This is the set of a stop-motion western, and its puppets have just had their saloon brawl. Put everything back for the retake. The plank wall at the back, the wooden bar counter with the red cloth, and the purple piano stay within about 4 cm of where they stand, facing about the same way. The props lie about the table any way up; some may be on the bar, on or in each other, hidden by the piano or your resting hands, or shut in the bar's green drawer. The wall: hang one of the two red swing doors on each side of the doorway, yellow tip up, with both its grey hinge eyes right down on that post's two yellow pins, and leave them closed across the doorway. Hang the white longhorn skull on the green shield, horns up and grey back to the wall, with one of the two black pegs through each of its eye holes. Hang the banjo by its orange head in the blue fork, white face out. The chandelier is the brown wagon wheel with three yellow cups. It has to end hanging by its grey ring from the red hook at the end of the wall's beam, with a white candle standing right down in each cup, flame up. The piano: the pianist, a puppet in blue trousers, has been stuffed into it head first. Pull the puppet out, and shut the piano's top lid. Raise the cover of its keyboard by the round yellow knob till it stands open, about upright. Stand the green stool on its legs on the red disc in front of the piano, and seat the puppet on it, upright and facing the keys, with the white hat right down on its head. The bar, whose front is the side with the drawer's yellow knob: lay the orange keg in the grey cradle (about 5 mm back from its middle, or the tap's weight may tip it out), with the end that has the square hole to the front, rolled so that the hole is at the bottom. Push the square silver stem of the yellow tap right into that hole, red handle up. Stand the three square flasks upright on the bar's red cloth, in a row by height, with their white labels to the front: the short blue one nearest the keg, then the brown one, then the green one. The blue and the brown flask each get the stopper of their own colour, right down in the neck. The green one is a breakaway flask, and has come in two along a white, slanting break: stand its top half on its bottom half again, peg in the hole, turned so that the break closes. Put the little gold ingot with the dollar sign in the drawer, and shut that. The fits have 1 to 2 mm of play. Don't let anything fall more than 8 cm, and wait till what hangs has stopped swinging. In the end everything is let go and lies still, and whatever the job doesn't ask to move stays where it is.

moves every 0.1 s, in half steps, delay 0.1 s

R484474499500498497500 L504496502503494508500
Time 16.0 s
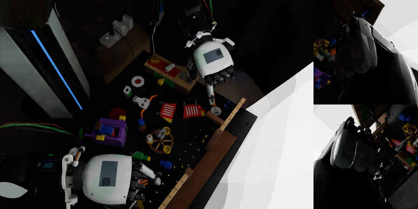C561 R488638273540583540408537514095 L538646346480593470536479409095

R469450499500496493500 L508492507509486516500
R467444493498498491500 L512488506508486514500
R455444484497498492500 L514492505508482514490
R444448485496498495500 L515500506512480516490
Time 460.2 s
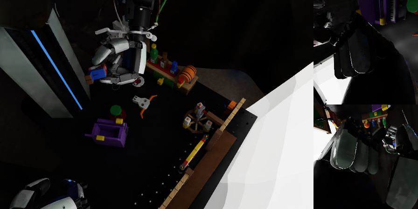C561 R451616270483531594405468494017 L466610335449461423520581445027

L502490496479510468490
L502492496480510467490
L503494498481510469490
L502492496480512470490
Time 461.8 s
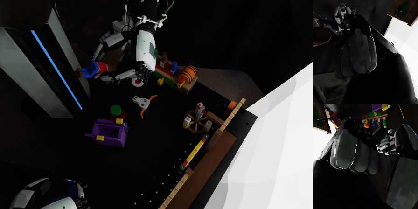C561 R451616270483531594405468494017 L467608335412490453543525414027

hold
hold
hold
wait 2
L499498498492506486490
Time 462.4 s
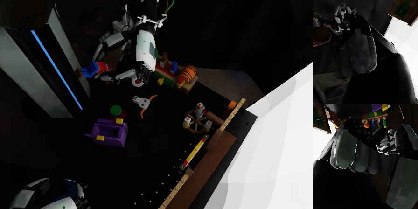C561 R451616270483531594405468494017 L467607335412490453543525413027

L499500498487510472490
L500498497483512468490
L500496497481512469490
L500496497481512469490
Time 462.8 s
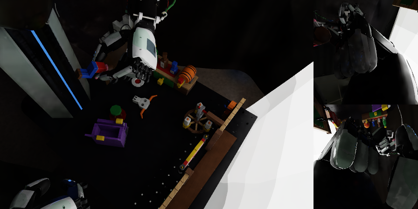C561 R451616270483531594405468494017 L467608335409503459541510409027

L500498497483510468490
L500498497482510466490
L499496498483512468490
L497498500483512468490
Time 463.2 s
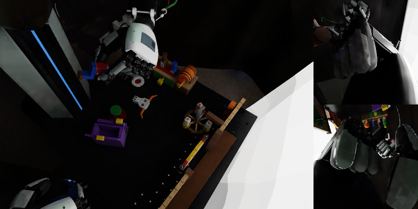C561 R451616270483531594405468494017 L467608335409521465534490406027

L499498498483512468490
L499498498483512470490
L500500497481512469490
L499502498483512468490
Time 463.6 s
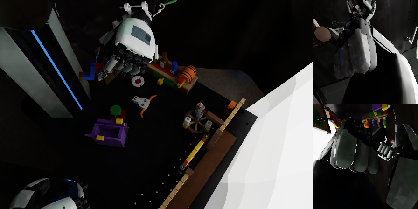C561 R451616270483531594405468494017 L467608335413538469521472406027

L499504498483512468490
L499504498483512468490
L497506500484514469490
L497508500486514468490
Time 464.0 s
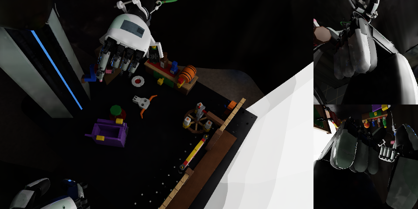C561 R451616270483531594405468494017 L467609334421554470505458409027

L499506498483514468490
L499506498483514468490
L497508500484514469490
L497508500484514469490
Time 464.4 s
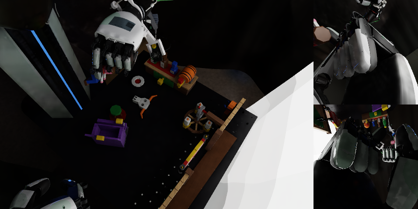C561 R451616270483531594405468494017 L467610334433568470485449415027

L497508500484514469490
L500510500484514469490
L500512500484516469490
L499512498484516469490
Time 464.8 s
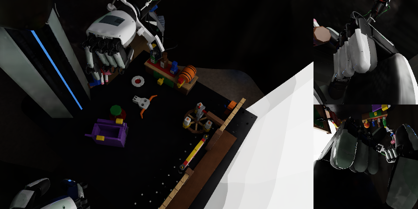C561 R451616270483531594405468494017 L467612334448579467465445424027

L497512500484516469490
L497514500484516469490
L497516500484518469490
L499516498484518472490
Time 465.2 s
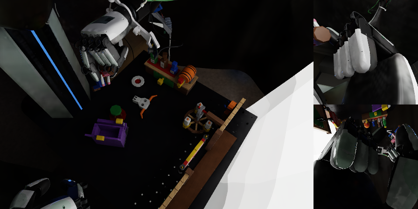C561 R451616270483531594405468494017 L467614334463585463445447435027

L499516498484518472490
L499518498485518471490
L497520500485520471490
L497520500484520472490
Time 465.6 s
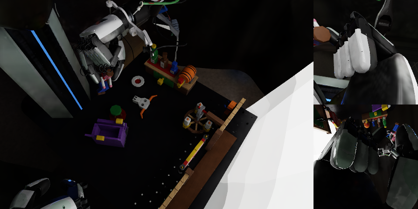C561 R451616270483531594405468494017 L467617334476587456427455449027

L499522498485522474490
L499526498487522472490
L498526497485522474490
L498526497485524474490
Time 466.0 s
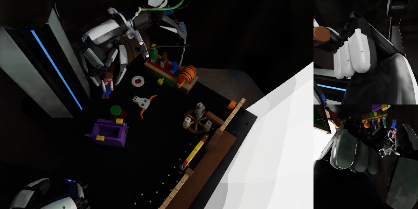C561 R451616270483531594405468494017 L468621334487585449412467466027

L496528498486526475490
L498532497486526475490
L498534497486526475490
L498538497488526477490
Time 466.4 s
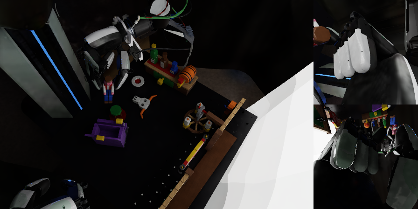C561 R451616270483531594405468494017 L468626334494581442403482485027

L496540495488528477490
L496548495489530478490
L495550496491530482490
L495536496497520490490
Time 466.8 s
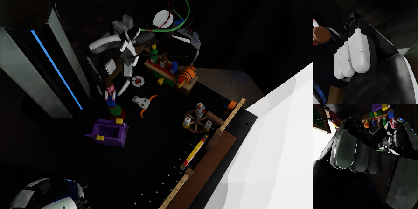C561 R451616270483531594405468494017 L468634334496576435400498505027

L494530495502510496490
L496528495502506499490
L498528497500506497490
L497526500
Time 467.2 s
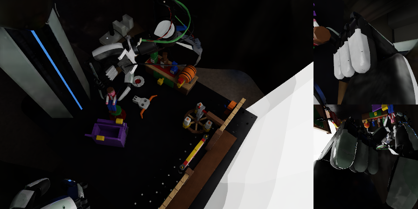C561 R451616270483531594405468494017 L468640334494576436401502512027

L496522498502504499490
L498520497
L498518497502502499490
L497518500502504499490
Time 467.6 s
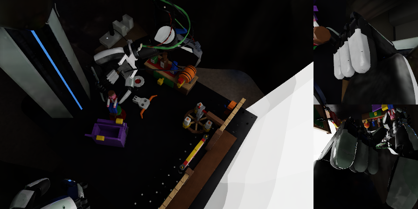C561 R451616270483531594405468494017 L468644334493577437401503515027

L497516500
L499510498
L499504498
hold
